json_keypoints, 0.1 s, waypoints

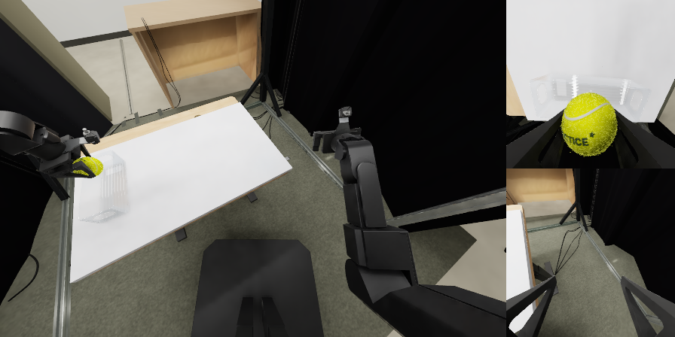R 603 -253 131, 84 -5 -54, 1 -99 12, 99. L 457 541 134, 3 -7 -100, -86 -52 1, 58. Base. Camera 219 26 545, 50 0 -86, 0 -100 1
{"right": {"points": [502.4, -246.6, 195.5, 602.3, -193.8, 123.5, 604.0, -312.3, 138.0]}, "left": {"points": [453.7, 549.2, 253.3, 423.7, 521.2, 134.0, 490.3, 561.5, 133.2]}, "base": [0.0, 0.0, 0.000]}

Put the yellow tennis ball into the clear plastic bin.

{"right": {"points": [502.2, -246.4, 195.2, 602.1, -193.7, 123.1, 603.8, -312.0, 137.6]}, "left": {"points": [449.7, 554.0, 252.6, 437.0, 536.9, 133.1, 468.7, 555.9, 132.7]}, "base": [0.0, 0.0, -0.001]}
